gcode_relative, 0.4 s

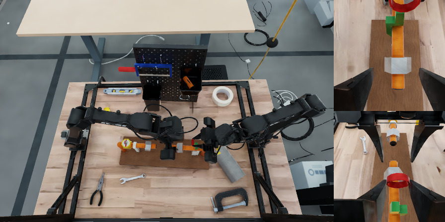R -55 -131 202, 5 79 -61, 100 -7 0, 28. L -45 -50 164, -3 -50 -87, -100 6 0, 56. Camera -314 -31 1029, 45 2 -89, 0 -100 -3

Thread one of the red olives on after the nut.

T1 G91 G1 X1.2 Y22.1 Z-6.4 A0.0 B0.0 C0.0 S16.0
T2 G91 G1 X10.7 Y16.2 Z10.7 A0.0 B0.0 C0.0 S54.7
